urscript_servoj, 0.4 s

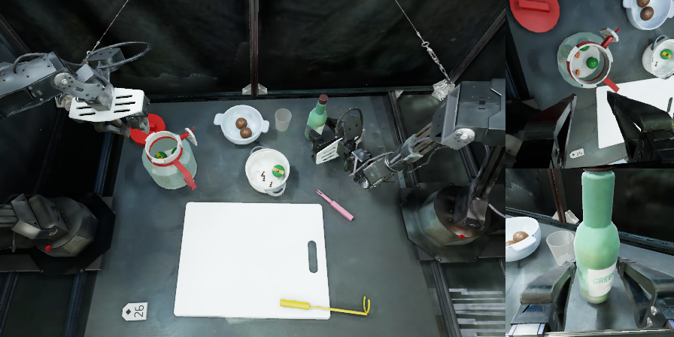R joints -23 21 59 41 -72 -6, 269 -171 72, 86 47 -19, 47 -88 -2, 47. L joints 37 -28 28 1 74 -51, 161 259 230, 16 -21 -97, -7 -98 20, 37. Camera -223 11 811, 44 0 -90, -3 -100 -1
servoj([-0.4058, 0.3619, 1.0385, 0.7215, -1.2590, -0.1005]) # right
rq_move(67) # right
servoj([0.6429, -0.4907, 0.4861, 0.0155, 1.2980, -0.8879]) # left
rq_move(108) # left

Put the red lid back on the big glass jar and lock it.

servoj([-0.4019, 0.3837, 1.0498, 0.7223, -1.2669, -0.0973]) # right
rq_move(4) # right
servoj([0.7892, -0.3917, 0.5018, 0.0096, 1.2507, -1.0668]) # left
